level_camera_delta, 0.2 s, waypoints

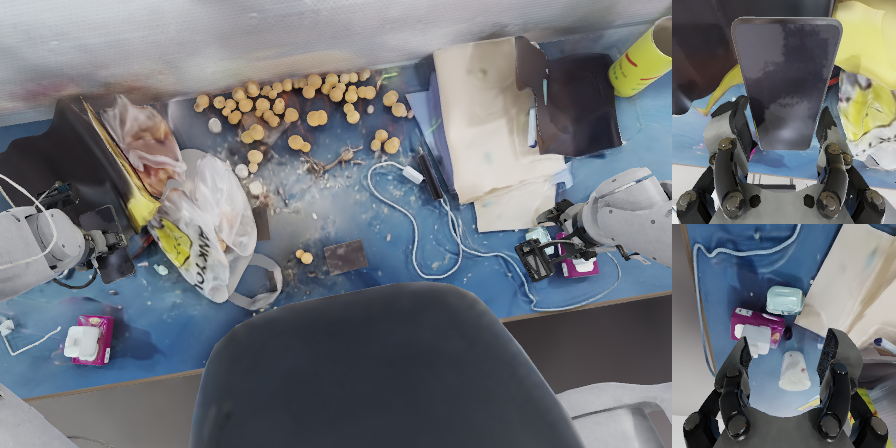R 417 890 142, 0 100 0, -43 0 90, 74. L -447 932 124, -5 99 11, 92 0 38, 65. Camera 1009, 0 98 18, 100 0 0

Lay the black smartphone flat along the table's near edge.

R508526503500513500501 L512500482498518501490
